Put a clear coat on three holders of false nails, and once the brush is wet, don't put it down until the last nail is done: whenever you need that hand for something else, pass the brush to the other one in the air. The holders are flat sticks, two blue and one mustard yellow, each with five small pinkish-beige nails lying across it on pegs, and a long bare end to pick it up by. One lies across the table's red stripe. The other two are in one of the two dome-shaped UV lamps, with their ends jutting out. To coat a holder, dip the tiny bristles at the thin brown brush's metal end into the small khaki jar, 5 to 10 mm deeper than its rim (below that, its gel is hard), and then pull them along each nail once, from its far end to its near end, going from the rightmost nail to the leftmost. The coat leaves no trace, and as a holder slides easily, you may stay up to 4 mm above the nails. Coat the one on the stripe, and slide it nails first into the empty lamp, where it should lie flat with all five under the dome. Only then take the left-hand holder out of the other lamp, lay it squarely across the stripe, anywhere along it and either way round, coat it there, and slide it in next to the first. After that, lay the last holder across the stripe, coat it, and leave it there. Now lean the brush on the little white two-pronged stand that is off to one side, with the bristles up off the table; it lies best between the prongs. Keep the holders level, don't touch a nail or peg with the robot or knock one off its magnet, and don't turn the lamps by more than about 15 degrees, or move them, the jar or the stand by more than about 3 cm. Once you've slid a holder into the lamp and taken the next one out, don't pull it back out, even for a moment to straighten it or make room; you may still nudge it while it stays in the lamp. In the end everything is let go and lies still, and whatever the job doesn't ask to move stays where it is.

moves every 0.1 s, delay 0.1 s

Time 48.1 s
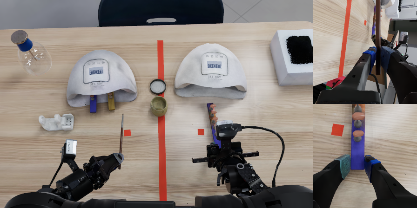C566 R534713311496579561600499508018e560647238 L472685297570540559541410513006e449647217

R506499506500507501490
R507498507501507500490
R506498506501507500490
R507498507501507500490
R506499507500507501490
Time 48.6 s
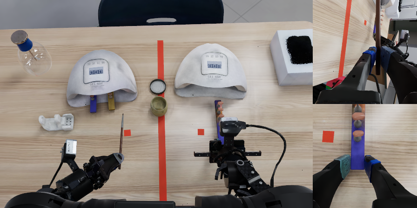C566 R537713313502579561600499497018e559648238 L472685297570540559541410513006e449647217

R504499505500505501490e491504497
R501499503e492503496
hold
hold
hold
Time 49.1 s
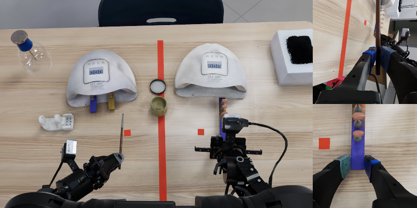C566 R538713315505579561600500492018e556650238 L472685297570540559541410513006e449647217

hold
hold
hold
R501501515
R502502530
R502499530
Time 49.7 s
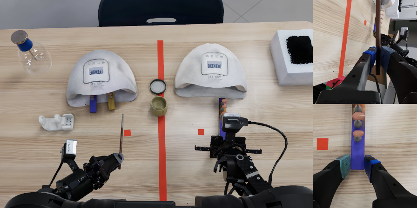C566 R539714318505580560600500492018e555650240 L472685297570540559541410513006e449647217

R501500529
R501504531499499501490
R501500528
R502500527
R501504528
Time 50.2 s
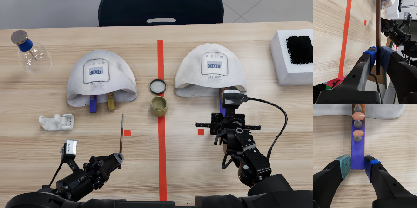C566 R540714332505579561600500492018e552652253 L472685297570540559541410513006e449647217

R501502535
R502501536
R502503524
R501503515
R500504508
